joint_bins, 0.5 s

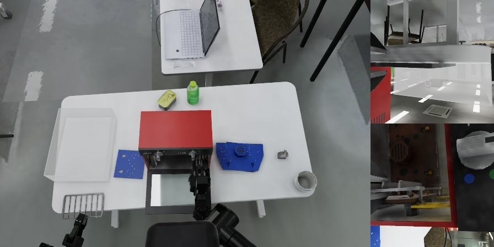R joints 0 -20 46 -96 -23 -6 -46, 469 -73 129, 99 -3 -17, -4 -100 -7, 16. L joints 16 46 -31 -51 127 18 -67, 291 435 -1, 96 -29 0, 0 0 100, 24. Camera 49 -25 1329, 45 0 -89, -5 -100 -2

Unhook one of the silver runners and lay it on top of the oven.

121 127 132 134 115 117 129 0 168 145 140 88 139 112 125 58
